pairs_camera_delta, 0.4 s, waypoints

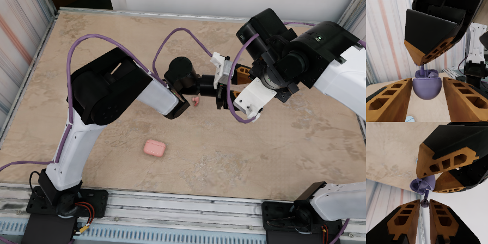R 202 -101 603, 19 -8 98, -77 -63 10, 15. L 178 -82 638, 96 10 -26, -21 89 -40, 49. Camera 716, 2 -48 -87

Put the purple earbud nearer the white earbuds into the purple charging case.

R: position x=-4 y=+3 z=+9 rotation rx=-1.6 ry=+0.3 rz=+0.2 grip=-4 | L: position x=+0 y=+0 z=+0 grip=-4
